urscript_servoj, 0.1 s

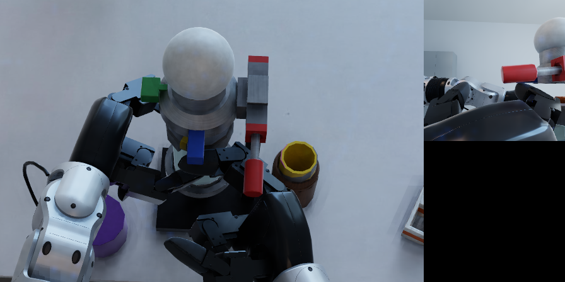R joints -17 -20 40 7 48 -9 -16, 296 27 188, 10 88 46, 99 -11 -1, 63, tips -17 38 128, -19 111 126, -50 35 57. L joints -32 5 -6 26 10 19 -6, 387 23 128, 15 -96 -26, 99 16 0, 54, tips 10 47 127, 11 111 135, 44 38 56. Camera 4 -1 863, 46 1 -89, 2 -100 0
servoj([-0.2975, -0.3437, 0.6925, 0.1147, 0.8445, -0.1581, -0.2720]) # right
rq_move(86) # right
set_thumb([-0.017, 0.038, 0.128]) # right
set_index([-0.019, 0.111, 0.126]) # right
set_middle([-0.050, 0.035, 0.057]) # right
servoj([-0.5668, 0.0812, -0.1002, 0.4513, 0.1721, 0.3362, -0.1005]) # left
rq_move(109) # left
set_thumb([0.010, 0.047, 0.127]) # left
set_index([0.011, 0.111, 0.135]) # left
set_middle([0.044, 0.038, 0.056]) # left

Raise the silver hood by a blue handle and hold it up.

rq_move(95) # right
set_thumb([-0.017, 0.037, 0.128]) # right
servoj([-0.5683, 0.0880, -0.0962, 0.4434, 0.1689, 0.3435, -0.1079]) # left
rq_move(46) # left
set_thumb([0.012, 0.042, 0.127]) # left
set_index([0.012, 0.116, 0.135]) # left
